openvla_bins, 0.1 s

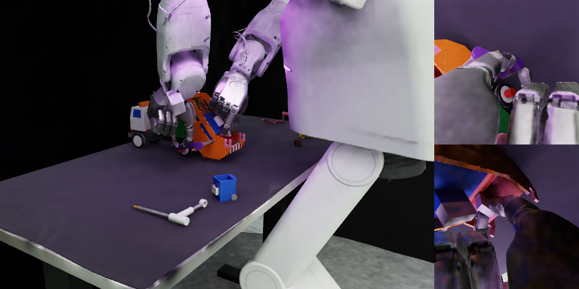R 29 -32 1118, -17 92 36, 58 -20 79, 7, tips -35 -87 194, -32 -100 192, -18 -75 99, 1 -78 91, 19 -87 80. L -92 4 1048, 23 96 18, -82 9 56, 12, tips -39 85 193, -39 105 193, -17 75 101, 3 76 93, 21 82 84. Camera 338, 0 -97 -26

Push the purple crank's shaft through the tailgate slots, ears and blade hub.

128 128 128 128 128 128 0 128 128 128 128 128 128 128 128 128 128 128 128 128 128 128 128 127 128 128 128 128 0 128 128 128 128 128 128 128 128 128 128 128 128 128 128 128
